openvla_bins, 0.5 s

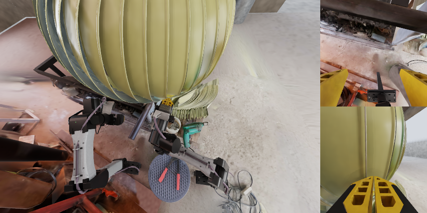R 37 -25 468, 31 -93 20, 94 28 -19, 0. L -292 69 657, 9 3 100, 99 9 -10, 94. Camera 887, -6 -49 -87

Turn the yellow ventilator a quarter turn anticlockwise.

127 128 135 130 132 125 0 128 128 128 128 128 128 255
